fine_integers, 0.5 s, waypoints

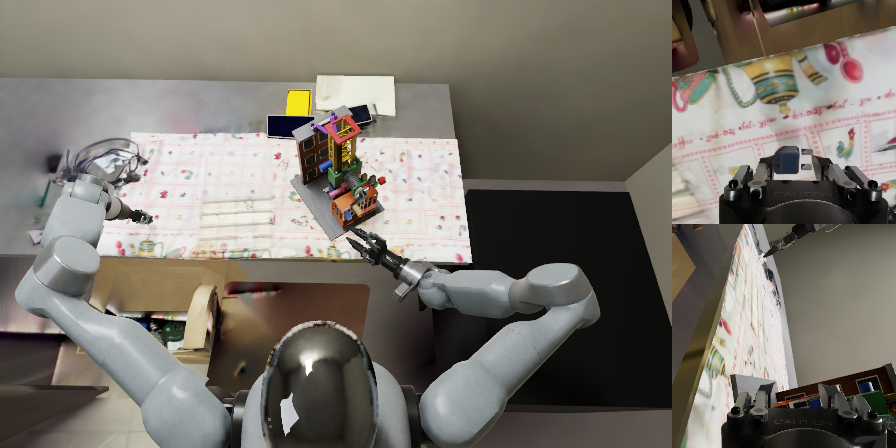R 496 -68 92, 63 77 -6, 26 -14 96, 49. L 582 564 48, 28 -6 -96, 29 96 2, 41. Camera -1 -19 1221, 43 -1 -90, -2 -100 0
49609,-6817,9225,9942,18673,19458,4881,58163,56414,4813,4211,28178,-263,4145

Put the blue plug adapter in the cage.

49361,-428,10743,15648,20389,21610,4998,54358,36588,7519,3845,27712,230,0
